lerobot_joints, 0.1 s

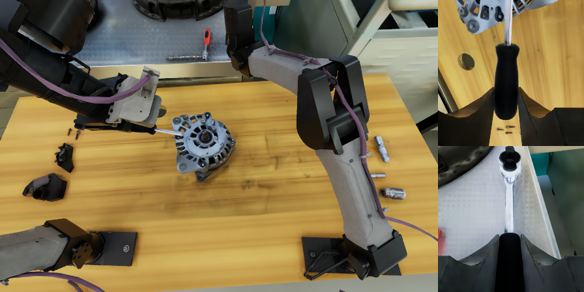R joints 28 150 123 13 31 9, 657 -53 107, 98 -6 -20, -7 -100 -4, 24. L joints -25 79 82 -77 19 73, 237 177 213, 11 -40 -91, -97 15 -18, 25. Camera 43 -16 541, 41 3 -91, 3 -100 -3
{"right_j1.pos": 28.1, "right_j2.pos": 149.6, "right_j3.pos": 122.6, "right_j4.pos": 13.3, "right_j5.pos": 30.9, "right_j6.pos": 9.4, "right_grip.pos": 28, "left_j1.pos": -24.6, "left_j2.pos": 79.0, "left_j3.pos": 82.4, "left_j4.pos": -77.1, "left_j5.pos": 18.7, "left_j6.pos": 73.2, "left_grip.pos": 29}

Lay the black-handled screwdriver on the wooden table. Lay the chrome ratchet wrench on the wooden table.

{"right_j1.pos": 28.1, "right_j2.pos": 143.3, "right_j3.pos": 119.0, "right_j4.pos": 12.0, "right_j5.pos": 31.2, "right_j6.pos": 9.5, "right_grip.pos": 0, "left_j1.pos": -16.8, "left_j2.pos": 78.4, "left_j3.pos": 83.5, "left_j4.pos": -78.0, "left_j5.pos": 19.4, "left_j6.pos": 72.6, "left_grip.pos": 0}
